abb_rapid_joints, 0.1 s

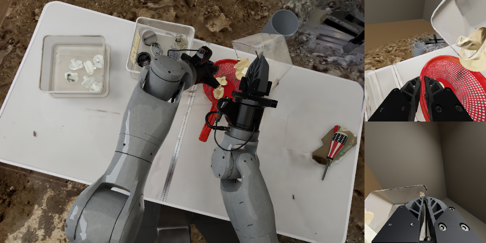R joints -102 -85 78 -100 -66 15 -33, 487 -206 286, 92 -19 35, -39 -27 88, 3. L joints 55 -105 -79 -42 20 29 -36, 561 -144 72, 41 -66 -64, -73 -65 20, 4. Camera 295 -2 718, 13 -5 -99, -2 -100 5
T_ROB_R: MoveAbsJ [-102.5,-84.7,78.0,-99.6,-66.4,15.2,-32.9], vmax, fine, tool0;
T_ROB_R: g_MoveTo 2.7;
T_ROB_L: MoveAbsJ [55.0,-105.5,-78.7,-42.2,19.5,28.8,-35.9], vmax, fine, tool0;
T_ROB_L: g_MoveTo 3.7;

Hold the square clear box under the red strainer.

T_ROB_R: MoveAbsJ [-102.0,-84.0,75.5,-93.6,-72.4,16.0,-40.5], vmax, fine, tool0;
T_ROB_R: g_MoveTo 0.0;
T_ROB_L: MoveAbsJ [55.0,-105.4,-78.8,-42.1,19.5,29.1,-35.9], vmax, fine, tool0;
T_ROB_L: g_MoveTo 0.0;
